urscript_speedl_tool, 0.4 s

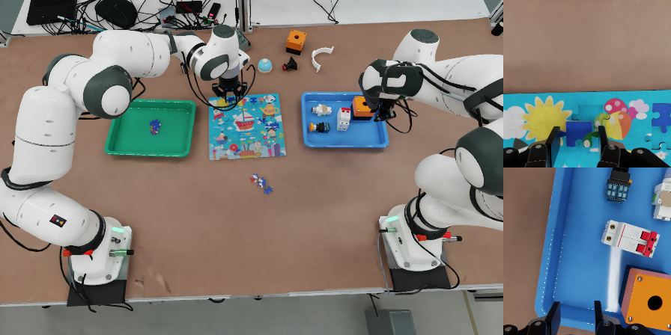R 433 924 621, 0 100 0, -18 0 98, 36. L -99 1040 782, 0 100 1, 100 0 3, 41. Camera 1076, -1 91 41, 100 1 0

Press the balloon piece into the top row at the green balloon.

speedl(in_tool([0.000, 0.000, 0.000, 0.00, 0.00, 0.00]), a=5) # right
rq_move(152) # right
speedl(in_tool([0.005, 0.010, 0.020, 0.00, 0.00, -0.02]), a=5) # left
rq_move(170) # left
